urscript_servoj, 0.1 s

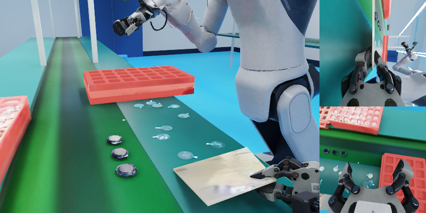R joints -80 -61 89 -133 -65 12 73, 458 -248 300, 82 12 -56, 16 -99 2, 121. L joints 78 -36 -45 -42 -64 -57 -62, 320 421 54, 63 -73 -27, 5 -30 95, 4. Camera 654 769 366, -32 -89 -33, -94 33 0
servoj([-1.3935, -1.0731, 1.5458, -2.3250, -1.1357, 0.2139, 1.2780]) # right
rq_move(0) # right
servoj([1.3625, -0.6260, -0.7881, -0.7272, -1.1208, -0.9984, -1.0809]) # left
rq_move(246) # left

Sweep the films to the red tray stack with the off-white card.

servoj([1.3584, -0.6334, -0.7882, -0.7208, -1.1161, -0.9985, -1.0783]) # left
rq_move(255) # left
